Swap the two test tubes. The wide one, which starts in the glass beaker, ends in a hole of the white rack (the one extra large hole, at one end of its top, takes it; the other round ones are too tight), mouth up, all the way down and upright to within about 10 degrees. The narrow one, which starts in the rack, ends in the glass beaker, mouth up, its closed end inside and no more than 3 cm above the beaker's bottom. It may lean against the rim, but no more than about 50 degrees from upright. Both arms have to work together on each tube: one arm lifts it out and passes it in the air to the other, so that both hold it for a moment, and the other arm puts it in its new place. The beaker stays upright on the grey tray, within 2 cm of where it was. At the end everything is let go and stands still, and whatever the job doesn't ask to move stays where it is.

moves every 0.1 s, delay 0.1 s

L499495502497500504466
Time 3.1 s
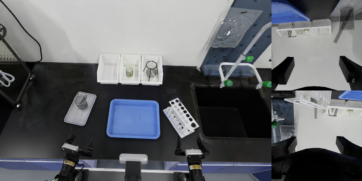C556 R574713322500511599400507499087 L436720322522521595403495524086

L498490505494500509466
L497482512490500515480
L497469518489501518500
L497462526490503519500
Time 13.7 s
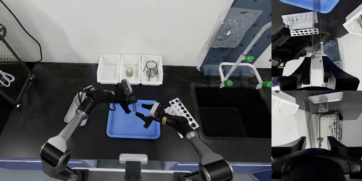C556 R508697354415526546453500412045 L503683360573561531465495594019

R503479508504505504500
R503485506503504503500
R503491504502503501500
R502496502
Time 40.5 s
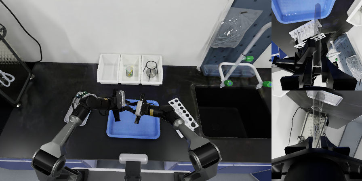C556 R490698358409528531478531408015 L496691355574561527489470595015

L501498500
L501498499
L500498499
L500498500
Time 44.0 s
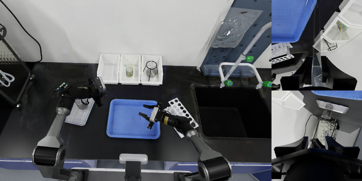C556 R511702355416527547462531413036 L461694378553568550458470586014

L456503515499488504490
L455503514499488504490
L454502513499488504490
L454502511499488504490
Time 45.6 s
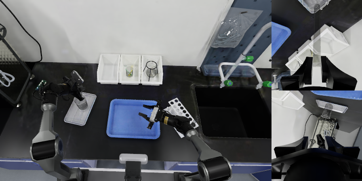C556 R511702355416527546462531413036 L427698387532574559435472570014

L491504502501497503490
L493501502501498503490
L495501502501499503490
L495501502501499503490
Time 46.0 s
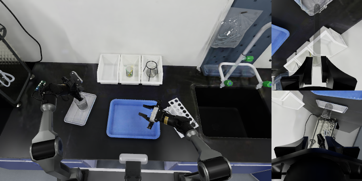C556 R511702355416527546462531413036 L425699388530574559434472569014

L495501501501499503490
L495500501501499503490
L496500501
L498500501
L499499500
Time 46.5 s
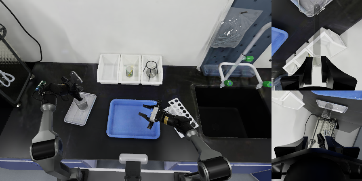C556 R511702355416527546462531413036 L424699388528575560434470569014

hold
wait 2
L500510500
L499521501
L498533502
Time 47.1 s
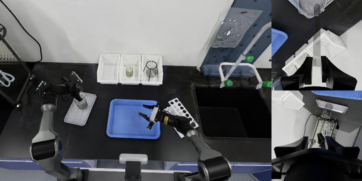C556 R511702355416527546462531413036 L423702388527575560434470569014

L498537503501500499490
L499529503
L498531504
L497535504
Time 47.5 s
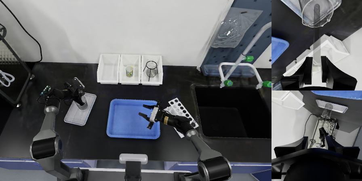C556 R511702355416527546462531413036 L423713388528575560434469569014

L497530503
L498525502
L499521502
L500517501
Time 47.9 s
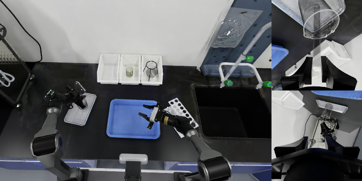C556 R511702355416527546462531413036 L422722389527575561434469568014

L500515501
L501509500
L501504499
L502502498499500499526
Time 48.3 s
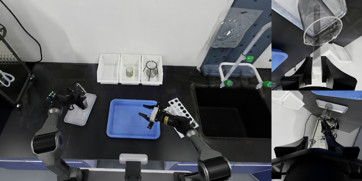C556 R511702355416527546462531413036 L422726389527574561434468568014

L502501498499500499526
L502501498499500498518
L504501498
L503501498
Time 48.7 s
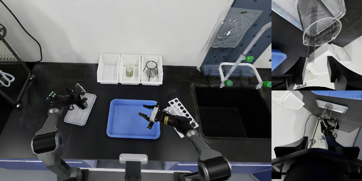C556 R511702355416527546462531413036 L421727390526574562433468567039

L503501498
L503501498
L504486494
L506471491
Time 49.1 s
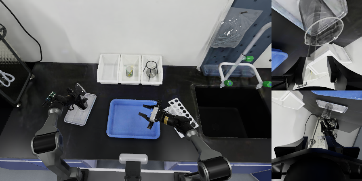C556 R511702355416527546462531413036 L422727389527574561433470568039

L504450487
L501434485
L499433485
L496439486
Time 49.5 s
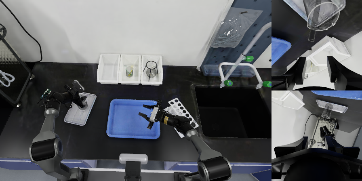C556 R511702355416527546462531413036 L424712385529575560433471568039

L495462492
L495481497
L495493501
L495496503
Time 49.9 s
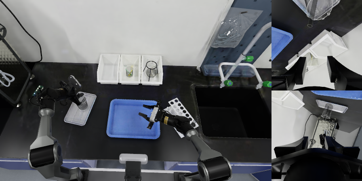C556 R511702355416527546462531413036 L423700382529575559433472569039

L496496503
L497497503
L498498502
L499499502
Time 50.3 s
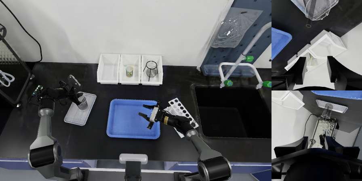C556 R511702355416527546462531413036 L423700382528575560433471568039

hold
hold
hold
hold
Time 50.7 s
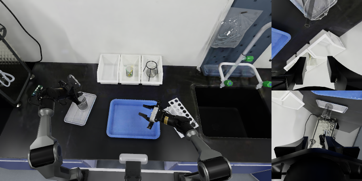C556 R511702355416527546462531413036 L422699382528575561433470568039

hold
hold
hold
hold
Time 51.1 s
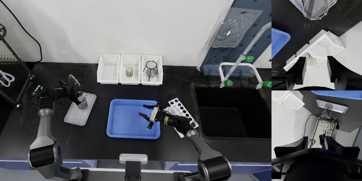C556 R511702355416527546462531413036 L422699382527575561433470567039

hold
hold
hold
hold
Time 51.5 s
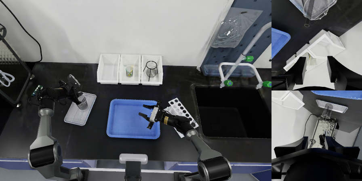C556 R511702355416527546462531413036 L422699382527575561433470567039

hold
hold
hold
hold
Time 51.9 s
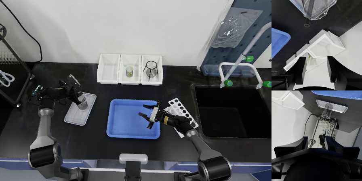C556 R511702355416527546462531413036 L422699382527575561433470567039

done
